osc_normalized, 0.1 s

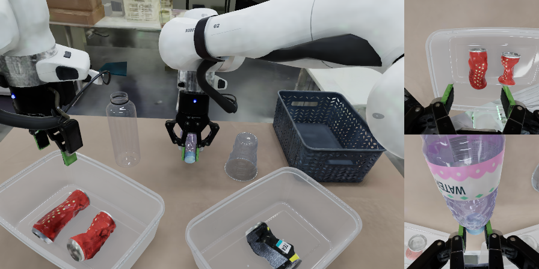R 463 15 83, -36 3 -93, 1 -100 -4, 30. L 336 276 191, 0 0 -100, -51 -86 0, 69. Camera -83 20 573, 79 -5 -61, -1 -100 6

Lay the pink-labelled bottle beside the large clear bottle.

[0.000, 0.004, -0.027, 0.000, 0.000, 0.000, 1.00, 0.000, 0.000, 0.000, 0.000, 0.000, 0.000, -0.65]
